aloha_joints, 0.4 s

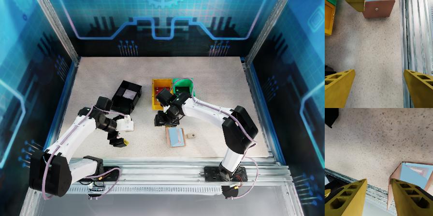R joints 48 100 72 -48 -14 45, 221 -2 92, -2 35 -94, 9 -93 -35, 43. L joints -14 66 41 -56 34 71, 170 168 107, 1 -57 -82, -100 -3 1, 91. Camera -172 2 942, 50 0 -87, 0 -100 1
[-0.244, 1.143, 0.724, -0.972, 0.594, 1.235, 0.97, 0.835, 1.748, 1.264, -0.829, -0.247, 0.780, 0.47]

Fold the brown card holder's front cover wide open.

[-0.244, 1.143, 0.724, -0.972, 0.592, 1.235, 0.98, 0.936, 1.953, 1.415, -0.904, -0.103, 0.908, 0.48]
